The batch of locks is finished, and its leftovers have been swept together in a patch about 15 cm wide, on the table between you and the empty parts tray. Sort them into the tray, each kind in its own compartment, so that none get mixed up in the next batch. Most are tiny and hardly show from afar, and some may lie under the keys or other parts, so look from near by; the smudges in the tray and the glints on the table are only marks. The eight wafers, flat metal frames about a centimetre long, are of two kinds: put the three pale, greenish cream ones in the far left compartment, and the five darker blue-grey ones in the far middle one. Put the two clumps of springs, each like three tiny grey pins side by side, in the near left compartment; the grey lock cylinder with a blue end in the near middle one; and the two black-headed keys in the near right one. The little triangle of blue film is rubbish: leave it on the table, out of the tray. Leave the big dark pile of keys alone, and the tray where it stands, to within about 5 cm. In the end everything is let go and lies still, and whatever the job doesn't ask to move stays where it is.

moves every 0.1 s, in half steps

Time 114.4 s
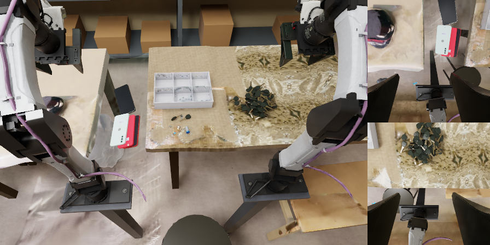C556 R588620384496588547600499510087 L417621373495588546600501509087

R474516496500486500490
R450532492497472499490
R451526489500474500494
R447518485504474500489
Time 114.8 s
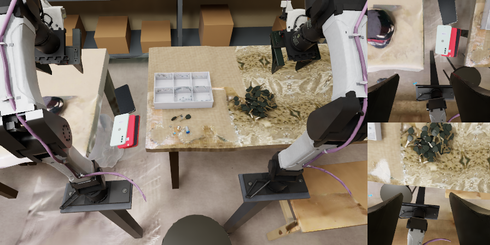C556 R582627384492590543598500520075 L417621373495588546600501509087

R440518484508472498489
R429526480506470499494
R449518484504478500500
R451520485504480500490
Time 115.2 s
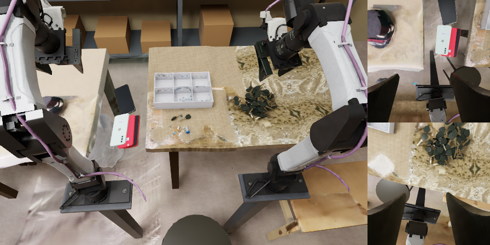C556 R571633381485590541594500535065 L417621373495588546600501509087

R443524487506478499490
R433532483504474500494
R451520485504482500500
R454520486504484500489
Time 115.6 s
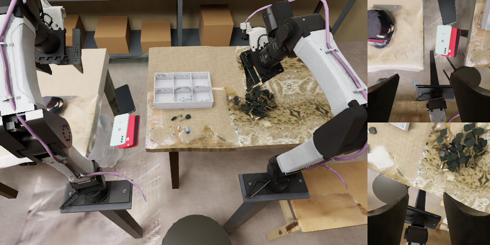C556 R561639380479590538588500548055 L417621373495588546600501509087

R446524488504482500489
R435530484504478500494
R454522486503484501500
R455524488502484499495
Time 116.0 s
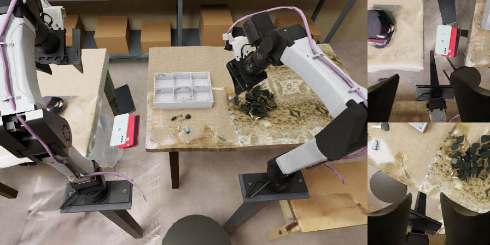C556 R552645377475590535582500558047 L417621373495588546600501509087

R445528490504480500495
R432538487502476499500
R453532489499484498500
R455538492499484498500
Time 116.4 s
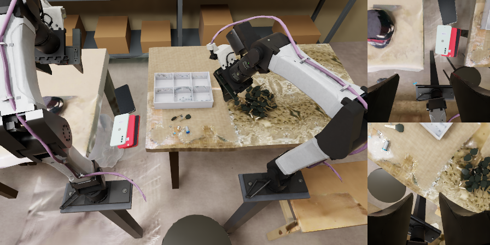C556 R541651375470590532573499568042 L417621373495588546600501509087

R448544493499480498500
R438552489499476498500
R454542490497482497500
R456542490497480499500
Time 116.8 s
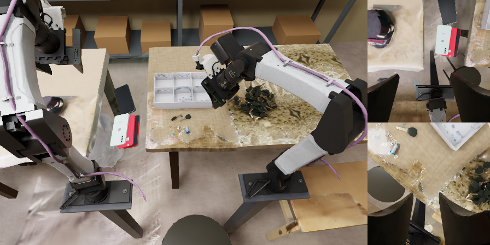C556 R532658374468590528565500576042 L417621373495588546600501509087

R448544493500476500500
R438554489499470498500
R452546487497476497500
R455548488497476499500
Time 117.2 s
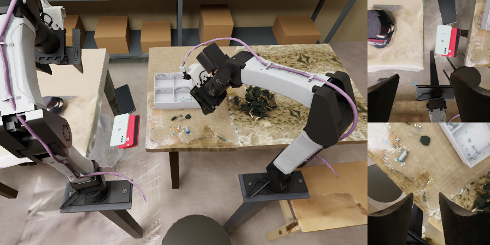C556 R524666373466591524556499583042 L417621373495588546600501509087

R451550489498474501500
R448554487497470499500
R458550484497474497500
R464540488497478499500
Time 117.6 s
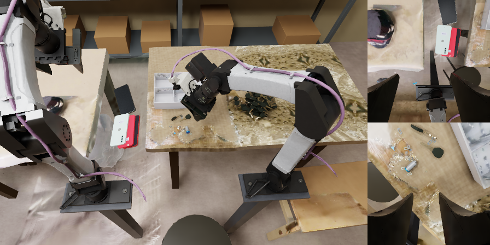C556 R516674371464591519546500589042 L417621373495588546600501509087

R470532492498484501500
R472530493498486501500
R479528492498488501500
R481524493498488501500
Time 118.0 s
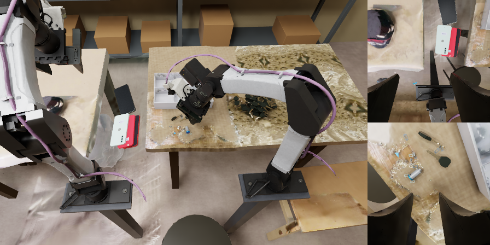C556 R512679371463591517542500591042 L417621373495588546600501509087

R483520492498490501500
R484518494498490501500
R484518494498490501500
R484518494500492500500
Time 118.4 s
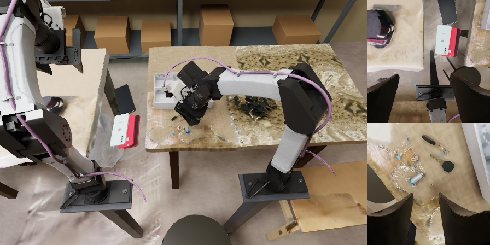C556 R511681370463591516539500592042 L417621373495588546600501509087

R486514493500492500500
R491510495500494500500
R495506498
R496504500
R497504499
R497504499
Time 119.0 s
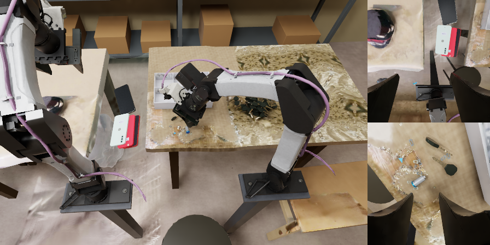C556 R509683370462591516538500593042 L417621373495588546600501509087

R497504499
R497502499
hold
hold
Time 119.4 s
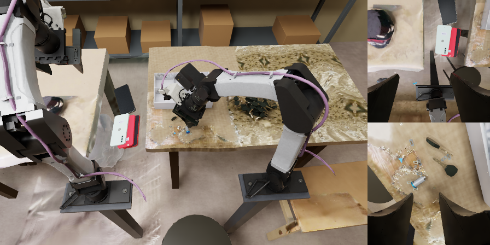C556 R509683370462591515537500593042 L417621373495588546600501509087

hold
R494500501500484496478
R491498504501470488478
R482494508501460484488
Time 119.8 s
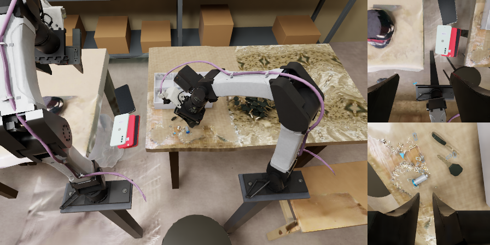C556 R510685369466593511531500595021 L417621373495588546600501509087

R470480521508454488500
R462474527510452489500
R464474527509450487500
R465478529509450487500
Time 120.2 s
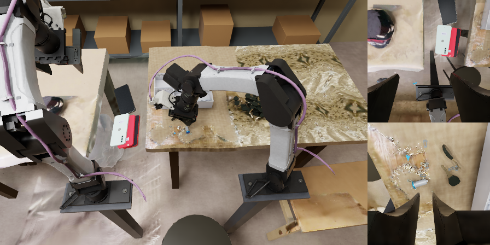C556 R507684370474597503508499600020 L417621373495588546600501509087

R466478531509450487500
R465478534511450486500
R461478535511450486500
R462480537511450486500
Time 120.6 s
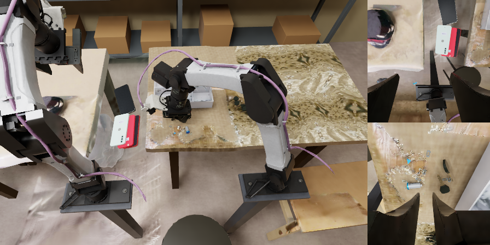C556 R502683372483599497482500598020 L417621373495588546600501509087

R465480538513450485500
R467480537513450485500
R468480535512450483500
R469482534510450484500
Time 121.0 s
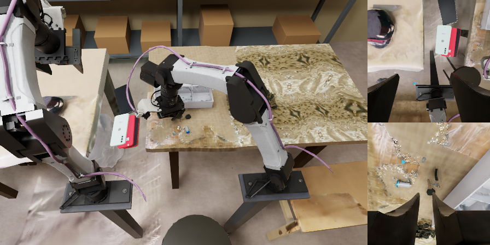C556 R496682376495600496455502589020 L417621373495588546600501509087

R472484535510450484500
R480494529511464491500
R487500524509478496500
R495504518508490498500
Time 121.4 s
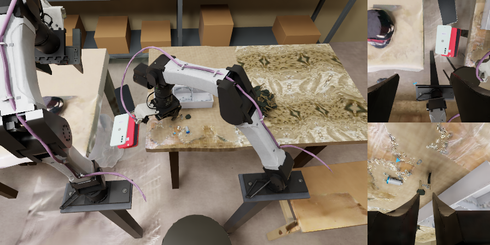C556 R494683378501600496441503581020 L417621373495588546600501509087

R498506514506496499500
R500508513506498499500
R506514508
R507514506
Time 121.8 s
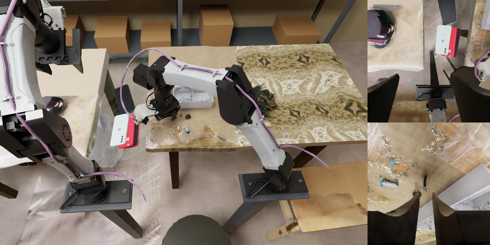C556 R493684379500600498439501579020 L417621373495588546600501509087

R507508506
R507504506
R507504506
R507504506
R507504506
R506504504
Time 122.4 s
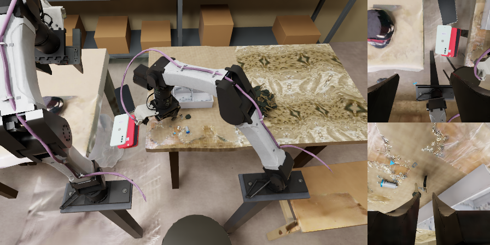C556 R493685379500600499439501579020 L417621373495588546600501509087

R505504502
R503502503
hold
hold
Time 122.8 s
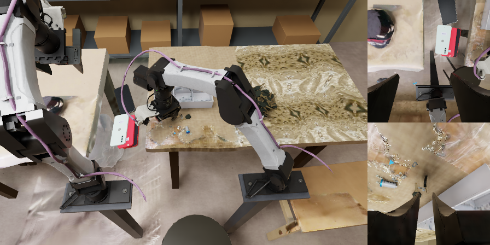C556 R494685379501600499439502579020 L417621373495588546600501509087

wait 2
R499514498
R501528497
R505536496
R506530495
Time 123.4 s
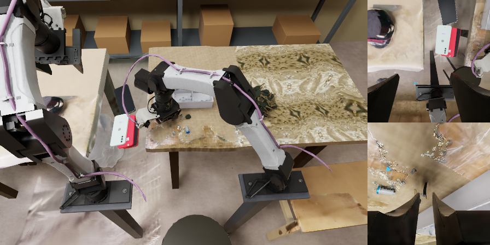C556 R494690379501600499439501579020 L417621373495588546600501509087

R505518496
R503514497
R499514498
R499516498
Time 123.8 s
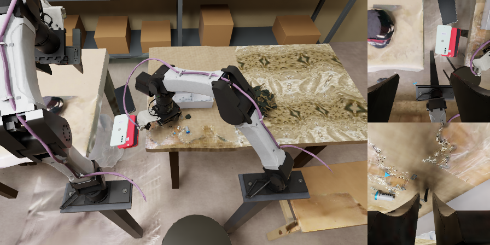C556 R494693379501600499439501579020 L417621373495588546600501509087

R499518498
R501520497
R501514497
R503514497
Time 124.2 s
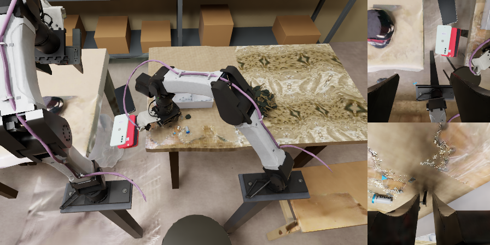C556 R494694379501600500439500579020 L417621373495588546600501509087

R505514496
R505514496
R505514496
R502514495
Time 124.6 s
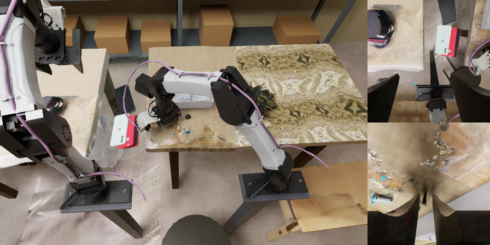C556 R494694379502600501439500579020 L417621373495588546600501509087

R501512493
R501514493
R501514493
R501512493
R501512493
R501512493
R501512493
R501514493
R502508495496502500494
R500502496496502500494
R500502496496502500489
R500502496496502500491
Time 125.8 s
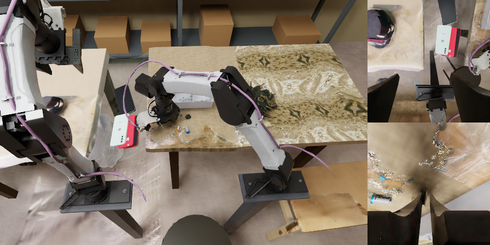C556 R494694380501600502439499579009 L417621373495588546600501509087

R500502496496502502493
R499502494496502502495
R501502493494502501495
R501502493
R499502494
R499502494496502502504
R499502494
R500502496
R500502496
R498502496
R500502496
R488458503503500512500
R477414508510500522500
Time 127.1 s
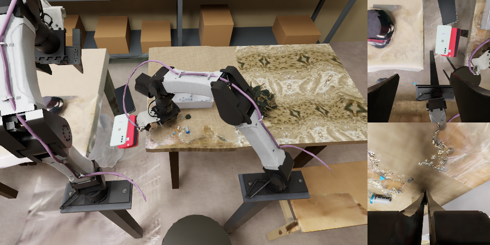C556 R493694379501600501439500579004 L417621373495588546600501509087

R480372509512508532500
R485330516519514537500
R490346520520514533500
R514382544521514530500
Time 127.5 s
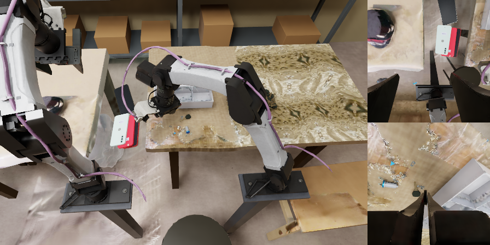C556 R492680379488599502442491581005 L417621373495588546600501509087

R537422562519516527500
R562440573517518523500
R552442555516512517500
R547442555519508518500
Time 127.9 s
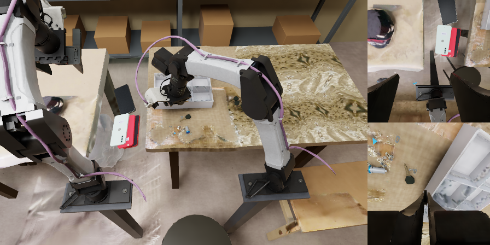C556 R500677387481598506452486587005 L417621373495588546600501509087

R546446558521508521500
R561450566520510524500
R553448557519508518500
R551448554518506516500
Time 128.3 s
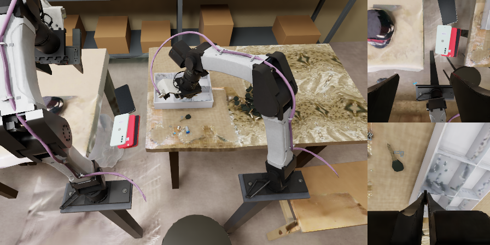C556 R509677396473596510460479589005 L417621373495588546600501509087

R548450557518504516500
R561450566519506518500
R550450556519504513500
R541472545519500509500
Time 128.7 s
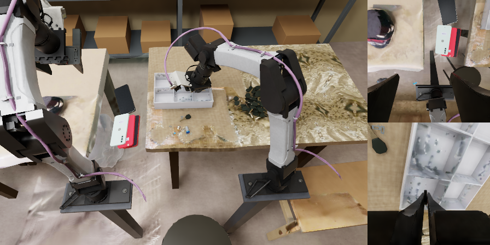C556 R517678404468594513466476591005 L417621373495588546600501509087

R529494539519496507500
R535506537515496504500
R529494530513498500500
R513498518513496500500
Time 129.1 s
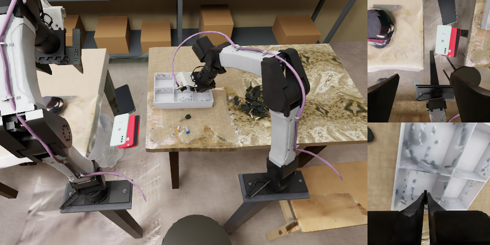C556 R521682407465593515466473590005 L417621373495588546600501509087

R498506510513496500500
R497512503511496499500
R497508503510498498500
R495506504510498498500
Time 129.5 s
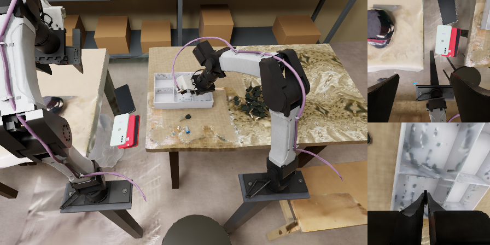C556 R521685407464592516465471589005 L417621373495588546600501509087

R495506504509498496500
R495506504507498497500
R495508503507498497500
R495506504509498496500
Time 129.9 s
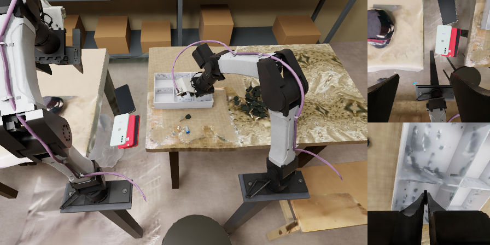C556 R520688407464592516465471589005 L417621373495588546600501509087

R497504503509498496500
R498498505509498496514
R499492507509500496506
R500490509509500496500
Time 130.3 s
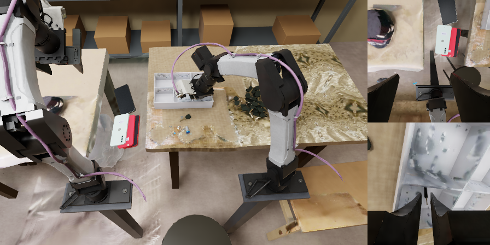C556 R520690406464592515464471589013 L417621373495588546600501509087

R500490509510500498500
R500490509510500498500
R503490505507500497500
R503488507507500497500
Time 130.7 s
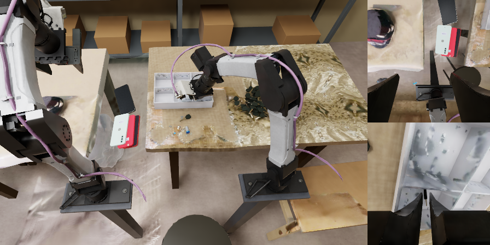C556 R520690406464592516464470588011 L417621373495588546600501509087

R502486508
R501488506
R498488505
R497488503
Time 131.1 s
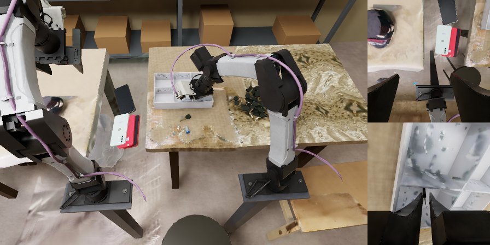C556 R520690407466592518463469588011 L417621373495588546600501509087

R498488501
R496488502
R498490501
R498490501
R498494501
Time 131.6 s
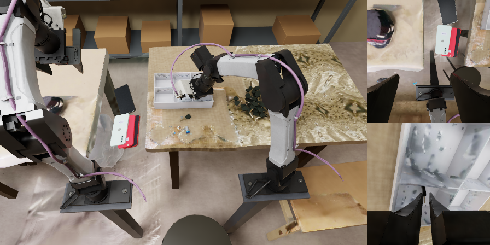C556 R520689407465592519463468587011 L417621373495588546600501509087

hold
hold
hold
R499460503504500505500
R495420504510500507500
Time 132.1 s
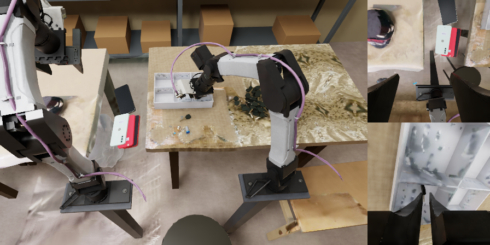C556 R520687407465592519463468587011 L417621373495588546600501509087

R490398493503496497500
R481390487497492484500
R465424472494490478523
R457466460496490478523
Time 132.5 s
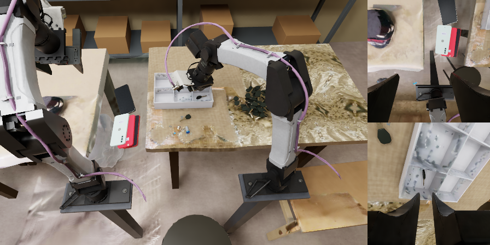C556 R518671402470594515458473586020 L417621373495588546600501509087

R465506452493494475514
R469528448489496472500
R469536448487498471500
R469538448487500473500
